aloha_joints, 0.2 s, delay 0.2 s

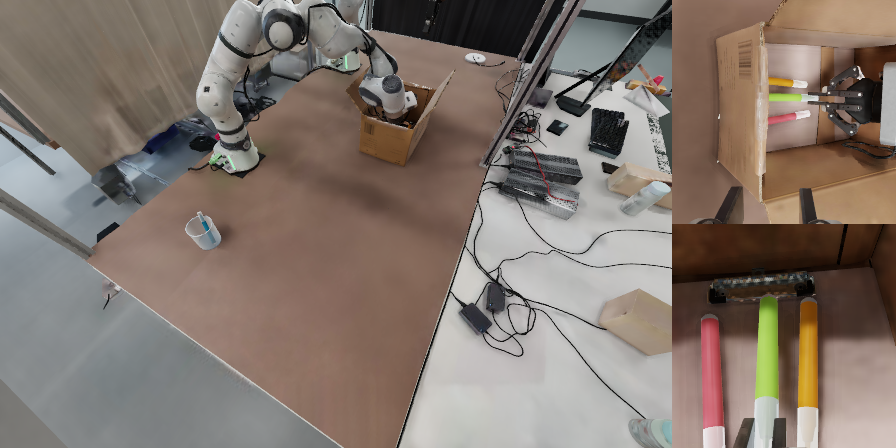R joints 35 39 2 -99 52 148 -94, 550 -40 71, 0 54 -84, 100 -4 -2, 14. L joints 11 -2 -31 -112 -33 118 -7, 525 222 385, 1 -53 -85, 2 -85 53, 34. Camera 846 -1152 849, -29 50 -82, 87 49 -1
[0.185, -0.031, -0.546, -1.955, -0.584, 2.057, -0.126, 0.39, 0.611, 0.684, 0.037, -1.732, 0.909, 2.587, -1.637, 0.16]

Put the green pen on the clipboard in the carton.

[0.185, -0.031, -0.546, -1.955, -0.584, 2.057, -0.126, 0.39, 0.608, 0.716, 0.051, -1.708, 0.937, 2.615, -1.682, 0.00]
